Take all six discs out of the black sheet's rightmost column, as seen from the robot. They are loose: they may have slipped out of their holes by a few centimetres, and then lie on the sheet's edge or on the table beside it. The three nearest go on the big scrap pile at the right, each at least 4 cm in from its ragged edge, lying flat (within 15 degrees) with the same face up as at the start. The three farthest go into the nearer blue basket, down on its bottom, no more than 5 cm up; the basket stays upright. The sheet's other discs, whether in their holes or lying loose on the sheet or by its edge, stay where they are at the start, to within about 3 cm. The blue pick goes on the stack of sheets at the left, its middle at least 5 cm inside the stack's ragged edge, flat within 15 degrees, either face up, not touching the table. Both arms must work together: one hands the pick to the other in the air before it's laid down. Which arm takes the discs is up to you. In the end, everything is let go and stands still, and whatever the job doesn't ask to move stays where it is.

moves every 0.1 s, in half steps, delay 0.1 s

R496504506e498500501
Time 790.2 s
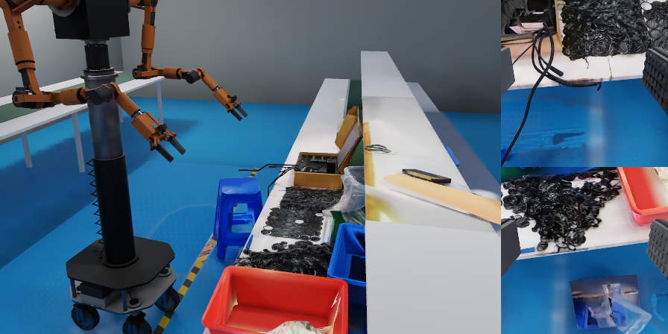C520 R440620611570567474463502407073e309577657 L494633804569568475467499406073e366580856 E500552

R491512522501500504500e491502499 L498500494
R479532546505500509500e485502499 L498500494
R465548566507500512500e475504501
R450560583508502516500e468504501
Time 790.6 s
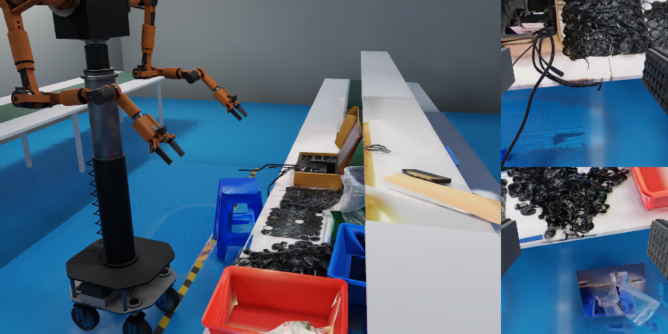C520 R436628622566572477462506408073e305578657 L494633804569568475467500406073e366580856 E500552

R437568594509504518500e463504503
R422572600510504520500e458504503
R408574601508506521500e456504502
R400572597505508519500e454502502
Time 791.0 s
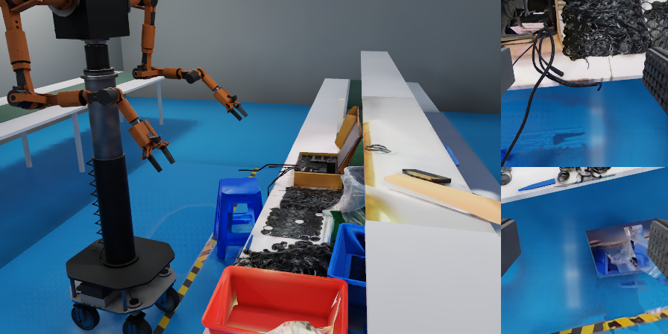C520 R419644644553583480456507411073e297579658 L494633804569568475467500406073e366580856 E500552

R396566592505508519500e456502502
R393558585504508518500e458500501
R397548573501510515500e461498498
R405538561500508513500e465498498
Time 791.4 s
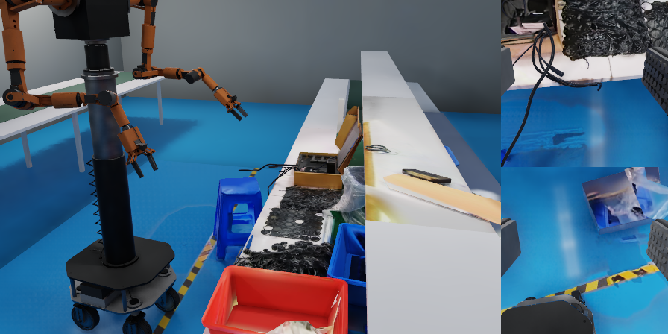C520 R395657663539590480447504415073e289579659 L494633804569568475467499406073e366580856 E500552

R423528546499506509500e471498498
R440520533498504507500e478498500
R467508519e489498498
R489500506e497498497
